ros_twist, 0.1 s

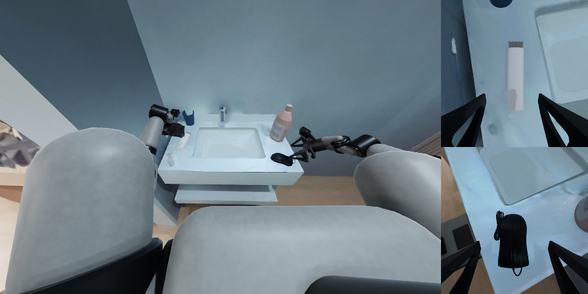R 497 -317 94, 32 63 -70, 89 -45 1, 89. L 628 311 101, 51 -8 -85, -19 -98 -2, 70. Base. Camera 64 62 569, 70 0 -72, 0 -100 0

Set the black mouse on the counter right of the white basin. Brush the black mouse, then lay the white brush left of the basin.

right_twist: {linear: {x: -0.007, y: 0.004, z: -0.010}, angular: {x: 0.01, y: 0.04, z: -0.02}}
right_gripper: {position: 0.090}
left_twist: {linear: {x: -0.010, y: -0.001, z: -0.007}, angular: {x: -0.03, y: 0.04, z: 0.00}}
left_gripper: {position: 0.072}
cmd_vel: {linear: {x: 0.000, y: 0.000}, angular: {z: 0.00}}
